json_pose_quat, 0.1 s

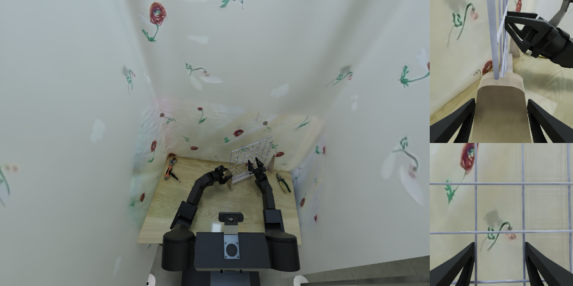R 590 -205 205, 84 36 42, 40 -92 -1, 56. L 510 -36 158, 47 -85 -25, -87 -49 1, 60. Camera -115 67 1217, 65 0 -76, 1 -100 1
{"right": {"position": [0.590, -0.205, 0.205], "rotation": [0.175, -0.530, -0.105, -0.823], "gripper": 0.056}, "left": {"position": [0.510, -0.036, 0.158], "rotation": [0.311, 0.683, -0.400, 0.525], "gripper": 0.060}}

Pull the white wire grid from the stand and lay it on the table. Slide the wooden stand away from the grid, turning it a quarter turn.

{"right": {"position": [0.585, -0.204, 0.285], "rotation": [0.180, -0.499, -0.105, -0.841], "gripper": 0.015}, "left": {"position": [0.508, -0.037, 0.156], "rotation": [0.312, 0.681, -0.408, 0.522], "gripper": 0.019}}
